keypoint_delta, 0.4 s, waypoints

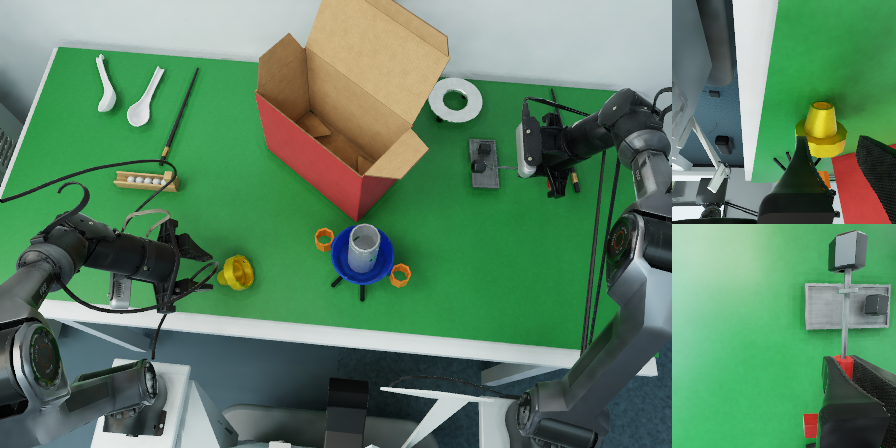R 345 791 431, -29 94 15, 2 -16 99, 14. L -213 790 236, 57 82 7, -9 -2 100, 43. Camera 861, 0 93 38, 100 0 0

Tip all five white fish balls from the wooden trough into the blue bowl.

R443480437513492563516489534 L502482516480510499461523508
